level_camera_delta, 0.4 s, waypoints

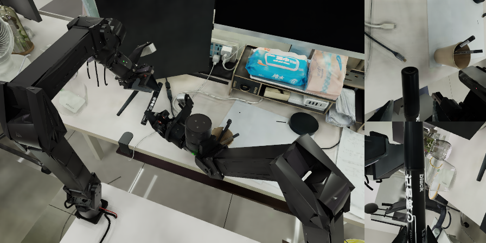R -98 549 458, -77 8 64, 29 93 24, 15. L -89 509 523, 64 77 3, 68 -55 -48, 36. Camera 726, 0 78 62, 100 0 0

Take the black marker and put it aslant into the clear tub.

R500500500500500500485 L509516501500499501499
